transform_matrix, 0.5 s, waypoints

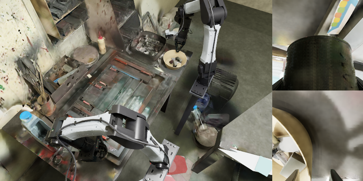R 224 -404 53, -6 40 -91, 18 -90 -41, 31. L 246 376 112, -36 -17 -92, 43 -90 0, 64. Camera -1 489 939, 28 -47 -84, -86 -51 0
right matrix: 0.982 0.176 -0.062 0.224 0.186 -0.895 0.405 -0.404 0.015 -0.409 -0.912 0.053; gripper: 0.031
left matrix: 0.829 0.433 -0.355 0.246 0.399 -0.902 -0.168 0.376 -0.393 -0.002 -0.920 0.112; gripper: 0.064

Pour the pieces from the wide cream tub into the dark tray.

right matrix: 0.987 0.139 -0.079 0.215 0.160 -0.887 0.433 -0.384 -0.010 -0.440 -0.898 0.027; gripper: 0.030
left matrix: 0.971 -0.100 -0.216 0.281 -0.098 -0.995 0.019 0.229 -0.217 0.003 -0.976 0.135; gripper: 0.024
